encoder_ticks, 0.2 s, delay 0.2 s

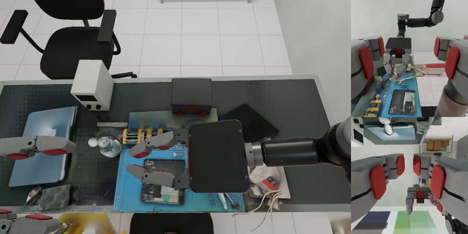R joints -76 108 -98 71 56 -77 -88, 359 64 263, 0 95 -31, -100 1 2, 24. L joints -91 -59 97 -89 -118 84 93, 299 147 412, 1 -100 -6, -100 0 -3, 106. Torso joints 284. Base. Camera 279 -53 732, 39 2 -92, 0 -100 -2
1181,3280,936,2853,2687,1174,1044,24,1012,1381,3156,1032,704,3001,3103,106,284,0,0,2048

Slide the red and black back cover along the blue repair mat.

1181,3280,936,2854,2687,1174,1044,23,1012,1381,3156,1031,704,3001,3102,105,256,0,0,2048
